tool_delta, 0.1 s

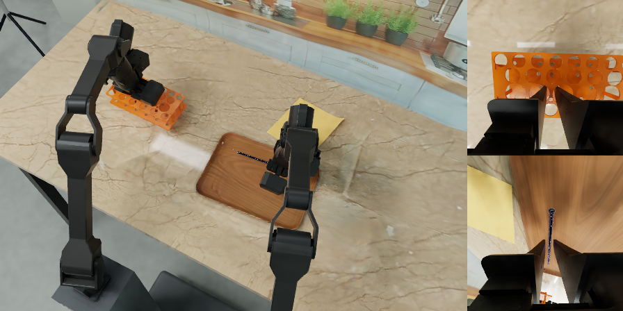R 115 998 584, -18 92 35, -38 26 -89, 13. L -268 947 772, 11 97 23, 88 1 -47, 10. Camera 1036, 0 86 52, 100 0 0

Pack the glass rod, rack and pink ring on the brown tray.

R507512462498502490503 L490562490499500498490
